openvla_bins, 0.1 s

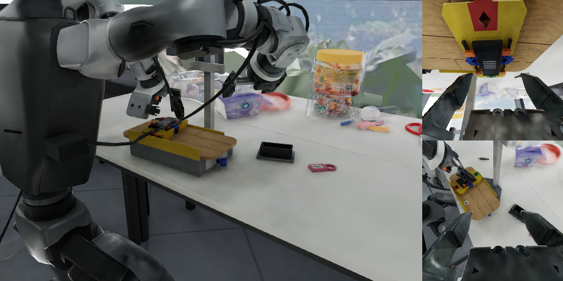R 69 -96 686, -30 37 88, 92 -15 37, 85. L -113 -65 850, 21 64 74, -88 -20 43, 84. Camera 359, 0 -92 -38

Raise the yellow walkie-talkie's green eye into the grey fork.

128 128 128 128 128 128 254 131 130 129 128 127 125 255
